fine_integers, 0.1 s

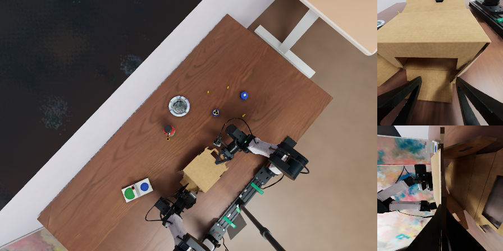R 241 -82 95, 11 95 -28, -2 -28 -96, 3. L 244 116 38, 1 -85 -53, -100 2 -6, 61. Camera 358 -5 1345, 10 -9 -99, -75 -66 -1
24136,-8198,9456,-18527,988,-861,307,24387,11578,3758,15791,-16626,9286,6122

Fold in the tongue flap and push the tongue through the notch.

23808,-8002,9436,-18548,974,-849,0,25208,10924,4084,15988,-16309,8890,5456
